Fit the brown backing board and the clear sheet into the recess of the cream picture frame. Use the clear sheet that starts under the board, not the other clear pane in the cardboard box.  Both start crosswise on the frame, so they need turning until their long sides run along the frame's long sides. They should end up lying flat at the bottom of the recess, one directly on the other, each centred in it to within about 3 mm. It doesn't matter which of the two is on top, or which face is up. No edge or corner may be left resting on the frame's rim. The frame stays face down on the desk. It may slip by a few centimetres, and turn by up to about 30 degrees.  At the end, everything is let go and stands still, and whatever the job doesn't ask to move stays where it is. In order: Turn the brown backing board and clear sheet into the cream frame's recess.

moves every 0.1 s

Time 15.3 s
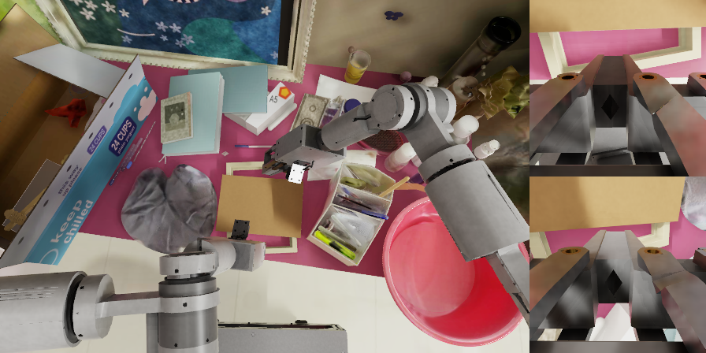C574 R496679306455589504411455508000e570589235 L488680264515598511598487487000e402587238

R503502502 L497501502
R504501502 L497501503
R503501502 L498501503
R503502502 L498501502
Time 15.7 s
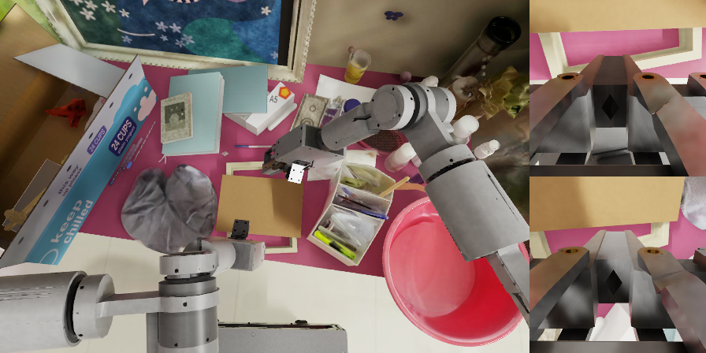C574 R496678306455589504411455508000e570589235 L488680264515598511598487487000e402587238

R503502502 L497501502
R504501503 L497500502
R504504504 L496502505501499502500
R502505504502500500500 L495505507502498503500
R501505504 L495505507502498503500
R502505503 L495504506501499503500
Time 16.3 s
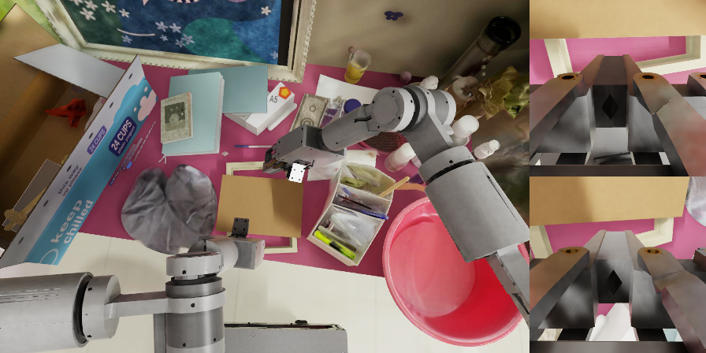C574 R496680307455589506411454508000e570589235 L487682265512598513599489489000e403587238

R502505503502500499500 L495503507501499503500
R501504503 L496503506502499503500
R501503503 L496503505
R502503502 L496503504501499502500e503494503
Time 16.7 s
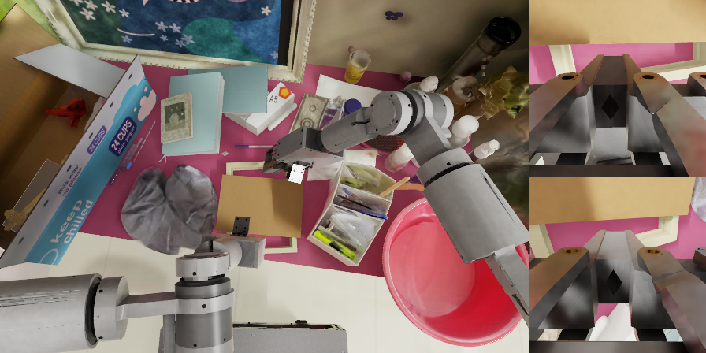C574 R496681308455589507411455508000e570590235 L486683267509599514599493489000e406586237

R502504502 L497503504e504493503
R502504502501499500500 L497503504501500502500
R502503502 L497503504
R502502502 L497503503502499502500
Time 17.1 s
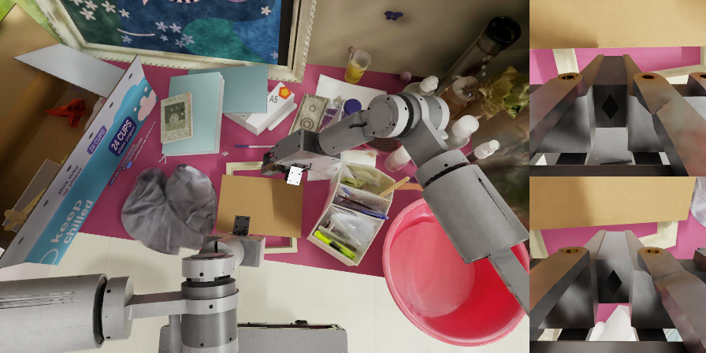C574 R495683307455589507411454506000e570590236 L486684268506598516599495490000e408585237

R502502502502500500500 L497503503
R502503502 L497503503
R503504502 L497502504
R502503502 L497502504501499502500e503494503
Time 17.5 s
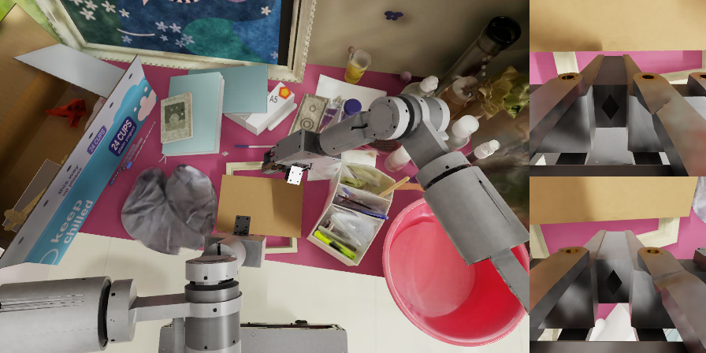C574 R495683308454589508411454506000e571590235 L486684268506598517599496490000e408585237

R502502502 L497503503e505493503
R502502502 L497502504
R502503501 L496503504501499501500
R502503502501500499500 L497502503
